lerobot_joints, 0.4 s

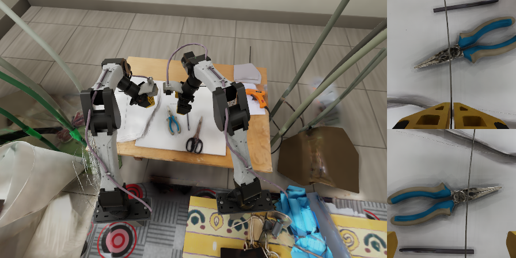R joints 19 130 116 -68 -30 -70, 416 5 106, -7 51 -86, 100 4 -6, 84. L joints -1 137 120 -81 40 101, 437 121 92, -11 -63 -77, -99 15 2, 1. Camera -189 -33 878, 52 -2 -85, -6 -100 -1
{"right_j1.pos": 19.3, "right_j2.pos": 130.4, "right_j3.pos": 115.6, "right_j4.pos": -68.2, "right_j5.pos": -30.2, "right_j6.pos": -69.9, "right_grip.pos": 90, "left_j1.pos": -0.6, "left_j2.pos": 137.0, "left_j3.pos": 120.2, "left_j4.pos": -81.3, "left_j5.pos": 39.6, "left_j6.pos": 100.8, "left_grip.pos": 1}

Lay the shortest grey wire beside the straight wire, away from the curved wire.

{"right_j1.pos": 19.1, "right_j2.pos": 102.9, "right_j3.pos": 76.8, "right_j4.pos": -35.5, "right_j5.pos": -25.8, "right_j6.pos": -37.6, "right_grip.pos": 100, "left_j1.pos": 5.4, "left_j2.pos": 126.0, "left_j3.pos": 100.2, "left_j4.pos": -59.6, "left_j5.pos": 41.3, "left_j6.pos": 81.7, "left_grip.pos": 0}
